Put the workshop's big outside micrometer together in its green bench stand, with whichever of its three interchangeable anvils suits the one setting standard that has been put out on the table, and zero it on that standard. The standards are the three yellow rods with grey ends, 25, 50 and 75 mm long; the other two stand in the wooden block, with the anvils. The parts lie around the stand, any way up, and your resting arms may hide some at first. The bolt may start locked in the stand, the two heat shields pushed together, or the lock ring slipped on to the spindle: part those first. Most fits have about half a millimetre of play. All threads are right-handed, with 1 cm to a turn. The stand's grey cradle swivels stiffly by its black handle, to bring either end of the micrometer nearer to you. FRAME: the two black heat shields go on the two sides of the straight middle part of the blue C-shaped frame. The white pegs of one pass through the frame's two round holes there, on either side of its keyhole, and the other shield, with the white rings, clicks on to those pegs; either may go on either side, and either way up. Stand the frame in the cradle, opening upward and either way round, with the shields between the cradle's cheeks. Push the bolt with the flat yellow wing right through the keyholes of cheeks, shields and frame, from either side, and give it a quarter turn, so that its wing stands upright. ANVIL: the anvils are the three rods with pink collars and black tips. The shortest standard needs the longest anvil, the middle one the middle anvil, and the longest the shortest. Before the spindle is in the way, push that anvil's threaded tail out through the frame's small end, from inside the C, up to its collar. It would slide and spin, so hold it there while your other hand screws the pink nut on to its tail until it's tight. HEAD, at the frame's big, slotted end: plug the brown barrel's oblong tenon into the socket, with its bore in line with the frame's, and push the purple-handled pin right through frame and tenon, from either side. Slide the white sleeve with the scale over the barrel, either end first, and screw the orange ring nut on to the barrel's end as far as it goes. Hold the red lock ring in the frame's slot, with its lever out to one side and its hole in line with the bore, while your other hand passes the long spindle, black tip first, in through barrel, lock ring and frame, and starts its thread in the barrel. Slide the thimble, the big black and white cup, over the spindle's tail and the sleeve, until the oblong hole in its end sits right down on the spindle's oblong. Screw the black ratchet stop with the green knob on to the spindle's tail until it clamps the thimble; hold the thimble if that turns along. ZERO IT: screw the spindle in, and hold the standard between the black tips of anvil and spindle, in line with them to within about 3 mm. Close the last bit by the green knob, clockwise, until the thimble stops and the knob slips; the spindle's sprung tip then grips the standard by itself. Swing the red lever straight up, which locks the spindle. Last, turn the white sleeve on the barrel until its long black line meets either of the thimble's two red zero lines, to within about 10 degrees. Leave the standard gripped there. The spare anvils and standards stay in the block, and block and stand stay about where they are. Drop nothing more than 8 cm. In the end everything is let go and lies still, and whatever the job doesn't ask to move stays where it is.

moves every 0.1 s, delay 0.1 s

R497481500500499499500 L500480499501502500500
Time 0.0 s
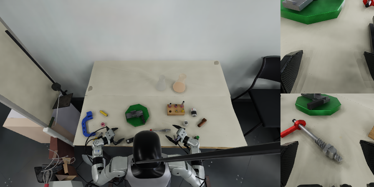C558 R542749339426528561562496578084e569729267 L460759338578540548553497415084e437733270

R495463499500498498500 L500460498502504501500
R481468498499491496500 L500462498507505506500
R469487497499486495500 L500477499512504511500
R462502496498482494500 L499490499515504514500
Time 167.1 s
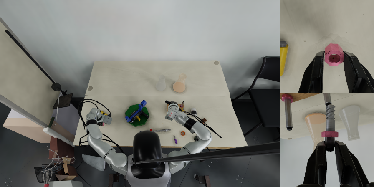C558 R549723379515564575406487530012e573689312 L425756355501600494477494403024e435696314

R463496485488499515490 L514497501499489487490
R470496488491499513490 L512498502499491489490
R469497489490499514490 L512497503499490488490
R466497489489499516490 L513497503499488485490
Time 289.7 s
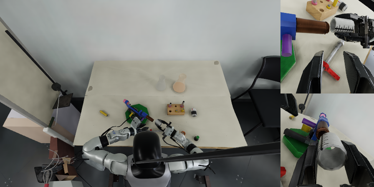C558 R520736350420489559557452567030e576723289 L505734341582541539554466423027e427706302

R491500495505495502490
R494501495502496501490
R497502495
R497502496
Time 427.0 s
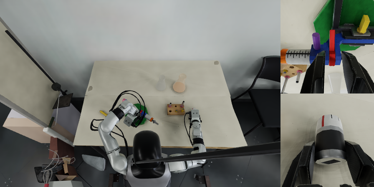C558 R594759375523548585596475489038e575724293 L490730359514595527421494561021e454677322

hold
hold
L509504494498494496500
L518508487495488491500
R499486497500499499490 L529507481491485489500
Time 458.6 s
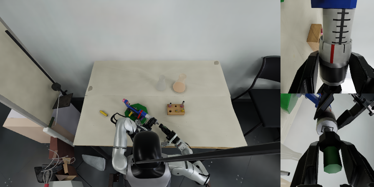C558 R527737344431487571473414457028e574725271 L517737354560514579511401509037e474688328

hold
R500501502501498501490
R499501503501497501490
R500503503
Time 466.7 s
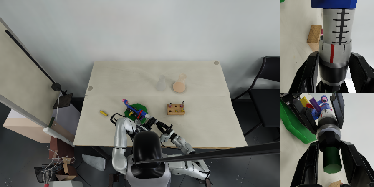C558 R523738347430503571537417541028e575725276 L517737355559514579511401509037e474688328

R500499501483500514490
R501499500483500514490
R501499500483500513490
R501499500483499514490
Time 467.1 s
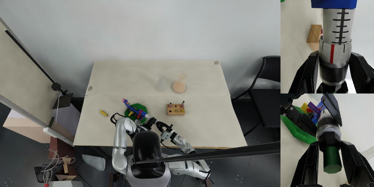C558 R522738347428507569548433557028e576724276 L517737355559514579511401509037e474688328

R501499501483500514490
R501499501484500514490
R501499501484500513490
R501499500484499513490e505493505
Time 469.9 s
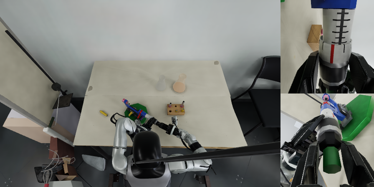C558 R522737347412507548530586542028e579720287 L517737355559514579511401509037e474688328

R501499501487500511490e495509501
R501499501493500506490e495509499
R501499500497500502490
hold
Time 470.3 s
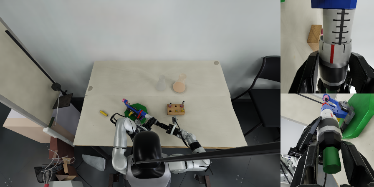C558 R522737347412505547521593530028e577721287 L517737355559514579511401509037e474688328

hold
hold
R501499500500500501518
R501499500500500501518
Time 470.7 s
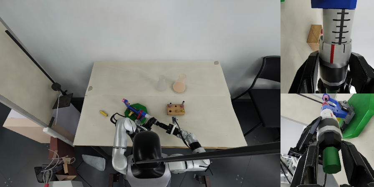C558 R522737347412505546521593530029e577722287 L517737355559514579511401510037e474688328

R501499501500501501514
R502500503
R502499503
R502500502
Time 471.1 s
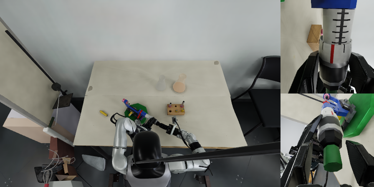C558 R521737347411504546520594529044e577722287 L517737355559514579511401510037e474688328

R501500501
R500500501503505500500
R499500501506509500500
R497498501509511500500
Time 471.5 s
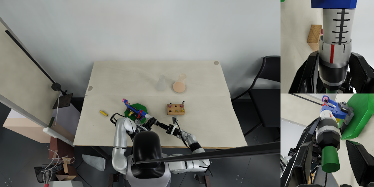C558 R522737347413503550520594529044e577723285 L517737355559514579511401509037e474688328

R497497502511511499500e486519482
R497497501523507487500e487516486
R498498501534504475500
R499499500541501466500
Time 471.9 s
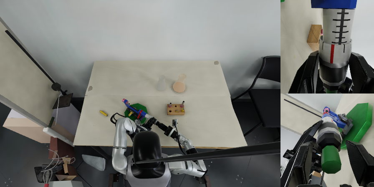C558 R522737348420497561529586542044e573728279 L517737355559514579511401509037e474688328

R498499498543501465500
R496500497543501465500
R495500496543500465500
R495500496543500465500
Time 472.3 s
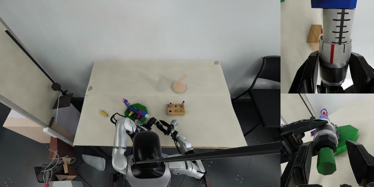C558 R522737349422496562557537573044e571730277 L517737355559514579511401509037e474688328

R496503496542500464500
R495503495541500464500
R495502496541500465500
R495500497542501465500
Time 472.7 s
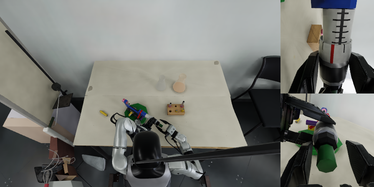C558 R522737349421496562560473575044e569732277 L517737355559514579511401509037e474688328

R496501497542501465500
R495502496542500465500
R495503497542500465500
R496503497527499477500
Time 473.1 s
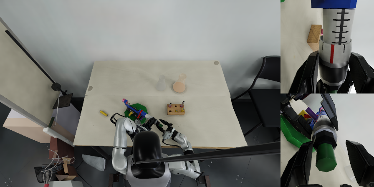C558 R522736349422495562540419543044e567734278 L517737355559514579511401509037e474688328

R496504497512499488500
R497502498502499497500
R497501498
R497500498
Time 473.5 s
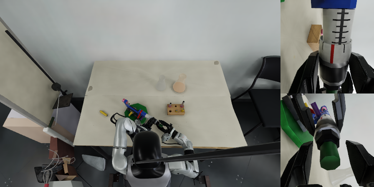C558 R522737349421495561527408529044e566735279 L517737355559514579511401509037e474688328

R497500498
R497500498
R497501499
R498501499
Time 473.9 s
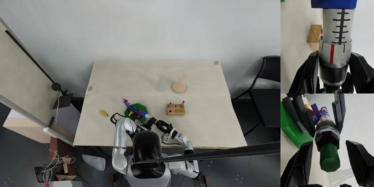C558 R522737349421495561527408529044e566735279 L517737355559514579511401509037e474688328

hold
hold
hold
hold
R500500500500500500460
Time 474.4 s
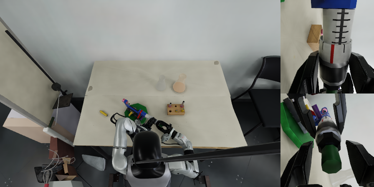C558 R521737348421495560527408529044e566735279 L517737355559514579511401509037e474688328

R500500500500500500460
R500500500500500500471
R500499500501500500473
R500500500500500500473
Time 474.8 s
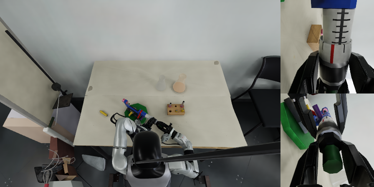C558 R521737348420496560527408529028e566735279 L517737355559514579511401509037e474688328

R500500500500500500473
R500500500495500504490
R500500500491499508490
R500499501486499512490
R500500500485499513490
R500499501480499518490
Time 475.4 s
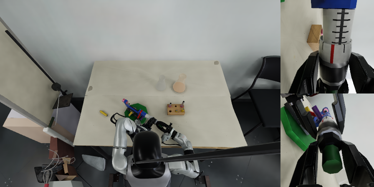C558 R521737348420496560533413538029e567734279 L517737355559514579511401509037e474688328

R499499501475499521490
R500499501472499523490
R500499500472499523490
R500499500473499522490
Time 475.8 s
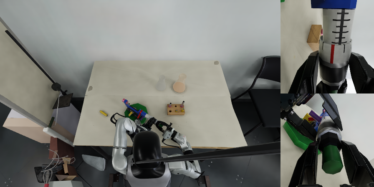C558 R521737348420497560549437561030e568733278 L517737355559514579511401509037e474688328

R500499500474499521490
R500500500474499521490
R500500500474499522490
R500500500474499522490
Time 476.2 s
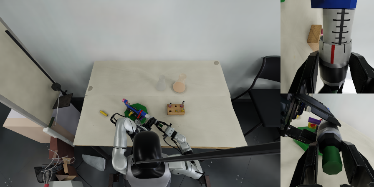C558 R521737348420497561559471576029e569732277 L517737355559514579511401509038e474688328

R500500500474498522490
R500500500482499515490
R500500500491499507490
R500500500497500502490
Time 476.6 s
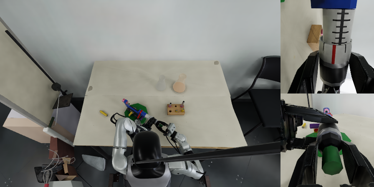C558 R521737348420497561560503580030e570731277 L517737355559514579511401509038e474688328

hold
R500500500499500501514
R500500500499500501511
R500500499500499500508
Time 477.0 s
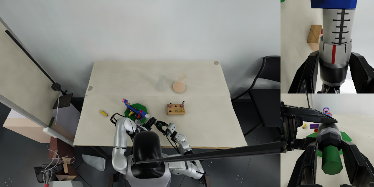C558 R521737348421497561561506579035e570731277 L517737355559514579511401509038e474688328

hold
hold
hold
hold
hold
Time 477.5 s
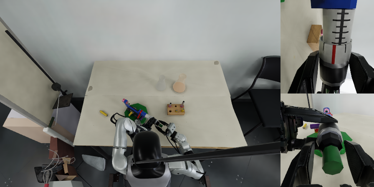C558 R521737348420497560560506580039e570731277 L517737355559514579511401509038e474688328

hold
hold
L500500500500500500517
L500500500500500500517
L500500500500500500513
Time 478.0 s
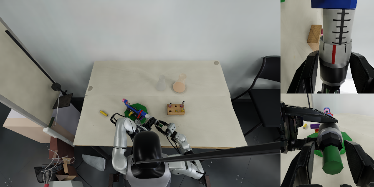C558 R521737348420497560560506580039e570731277 L517737355559514579511401510045e474688328

hold
hold
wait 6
R507500495 L490497489500499500500
R515500489 L480495479500498499500
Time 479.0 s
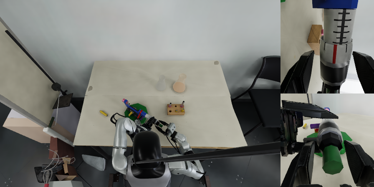C558 R521737348420497560560505580039e570731276 L516737354559514579511401510053e474688328

R520500485 L472495471
R513498491 L481498480
R506497497 L481501494498493496500
R502498500 L477503505497486491500e472521503
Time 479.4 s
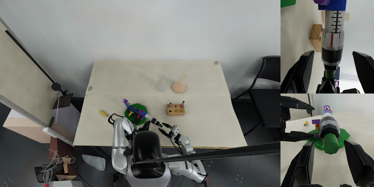C558 R526738344420498560560505580039e572728273 L509735347557513581509401510053e469690328

L472505509495482488500e459531501
L476501510497483487500
L483498509498485486500
L482497510498484486500
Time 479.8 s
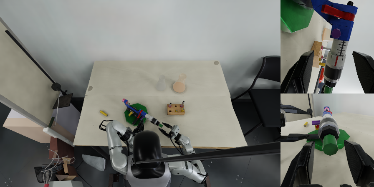C558 R526737344420497560560505580039e572728273 L498739350539513591493402517053e457699327

L481496511498484486500
L480496512498484486500
L480498511497483486500
L480500511496482486500
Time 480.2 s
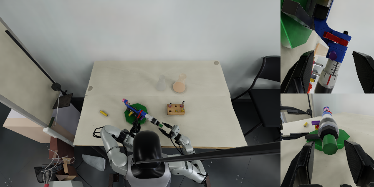C558 R527737344420497560560505580039e572728273 L490740353521513597475405518053e448706323

L479500511495482486500
L479499511496482485500
L478501510495482485500
L478502510494482485500
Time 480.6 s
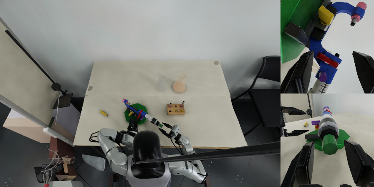C558 R527737344420497560560505580039e572728273 L482741356501517599457411516053e444709320

L478502510494482485500
L479503509494482485500
L479503509494481485500
L478503509494481485500
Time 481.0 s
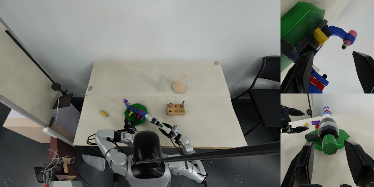C558 R527737344420497560560505580039e572728273 L474742359483525595440420510053e441708318

L478503509495481485500
L479503509495482485500
L479503509495482485500
L479503509495482485500
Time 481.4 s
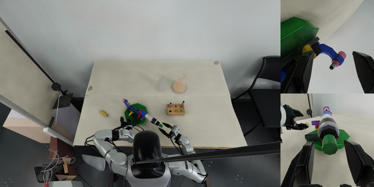C558 R527737344420497560560505580039e572728273 L466744362467535587427431500053e438708316

L479503509496481485500
L479503509496481484500
L478502510496481484500
L478502509496481484500
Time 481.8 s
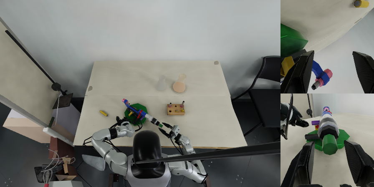C558 R527737344420497560560505580039e572728273 L458746365455547576418444486053e437706315

L479502509497481485500
L480502510498481484500
L479502510498481484500
L478502510498481484500e498491500
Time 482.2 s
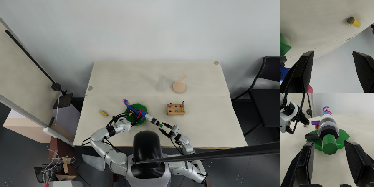C558 R527737344420497560560505580039e572728273 L450747367449558563415457470053e436705314

L478501509499481485500e499491500
L478502509499480485500
L478504508499480485483
L479500511500480485483
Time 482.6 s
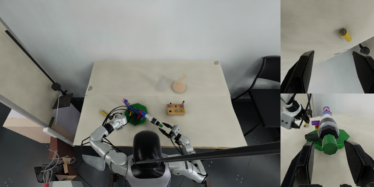C558 R527737344420497560560505580039e572728273 L442750369446569549418470452049e435703314

L481499512501481484490
L481499512501481484500
L483499511502482485500
L486498510502484487500
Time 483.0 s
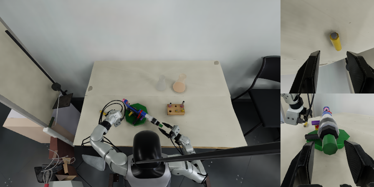C558 R527737344420497560560505580039e572728273 L434751372448578536427482434036e436703315

L488497509502487490500
L493496507502492493500
L495497506502494494500
L496497506502494494500
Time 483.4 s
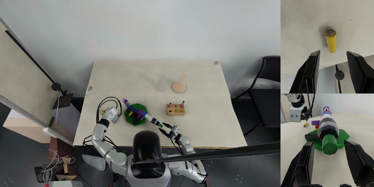C558 R527737344420497560560505580039e572728273 L429752374451582529436489424036e437703316

L495497506503493494500
L494496506503493493500
L494496507503493493500
L496497506502494494500
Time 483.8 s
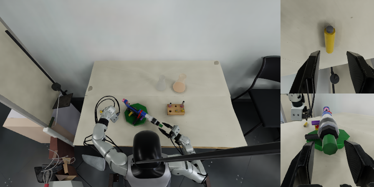C558 R527737344420497560560505580039e572728273 L427753374453585526442493419036e438704317

L499497505502497496500
L500496503501499498500
L502495503
L502495503
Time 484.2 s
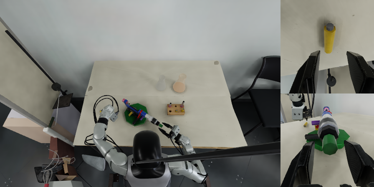C558 R527737344420497560560505580039e572728273 L426753375455586524445495417036e439704318

L502496503
L502497502
L501498502
hold
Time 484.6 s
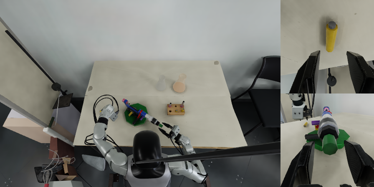C558 R527737344420497560560505580039e572728273 L426752376456586525445496417036e439703318

hold
hold
hold
L498508502499500500500
L497514504497500500500
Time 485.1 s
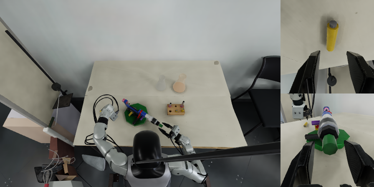C558 R527737344420497560560505580039e572728273 L426752376456586525445497417036e440703318

L495514503497500501500
L490512501498500502500
L490510501
L492510502
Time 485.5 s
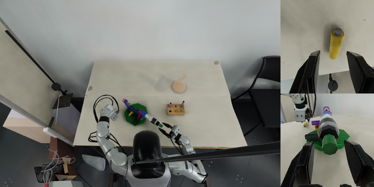C558 R527737344420497560560505580039e572728273 L426757378458587524445496417036e444705321

L492508501
L491507501
L491506500499500503500
L491506500498500503500
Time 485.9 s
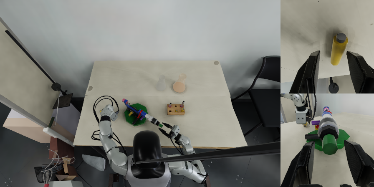C558 R527737344420497560560505580039e572728273 L425760379458588524444496417036e448706323

L491504499498500503500e516502506
L489502498499499503500
L488500498499499503500
L494500499499500503500
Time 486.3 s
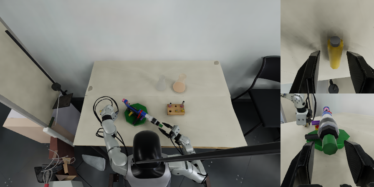C558 R527737344420497560560505580039e572728273 L424761379458588524445496417036e453707325

L496500499498500503464
L495500499498500503464
L496499500499500502479
L498499500499500501484
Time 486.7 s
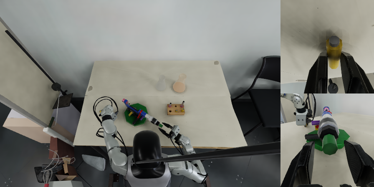C558 R527737344420497560560505580039e572728273 L423762378457587523445495417016e453707325

L499500501499500500485
L499500501499500500485
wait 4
L502483501
L503483500501500500490
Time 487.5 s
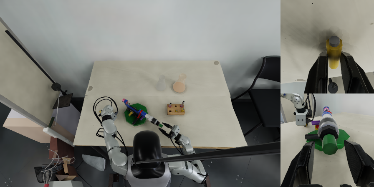C558 R527737344420497560560505580039e572728273 L423761379456587523444494417016e454707325

L504472498
L520467494505501496490e448489475
L536460492509502494490e436489468
L545450497517503493490e409486460
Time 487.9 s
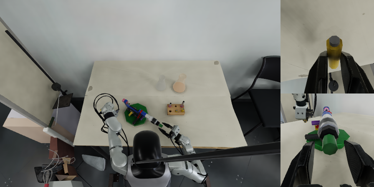C558 R527737344420497560560505580039e572728273 L428753378459589521444494417016e460704328

L551447498519505493490e390469459
L567460493517509492490e399460461
L567468486518508492490e405456463
L563468484521506493490e408454465
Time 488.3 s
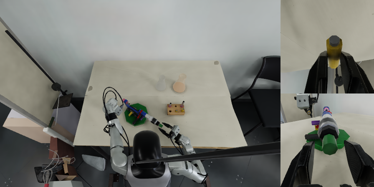C558 R527737344420497560560505580039e572728273 L439740381465590528443504418016e461710327

L553474483522505494490e407455464
L548478480524504495490e404458465
L551478478527503495490e404459467
L553478477531503494490e403460468
